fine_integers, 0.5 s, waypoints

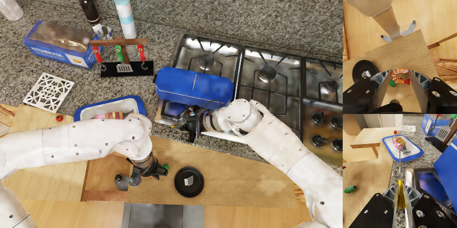R 461 -63 57, 10 72 -69, 99 -14 0, 11. L 273 19 54, -21 -10 -97, 33 93 -16, 38. Camera 174 -56 849, 40 2 -92, 5 -100 0
46117,-6332,5709,-18818,-16287,-8098,1067,27345,1887,5376,-5192,-29023,1987,3843

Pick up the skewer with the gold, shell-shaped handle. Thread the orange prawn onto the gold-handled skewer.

47201,-4857,5904,-18461,-16296,-8296,0,31950,4250,6344,-1496,-30828,5645,2692
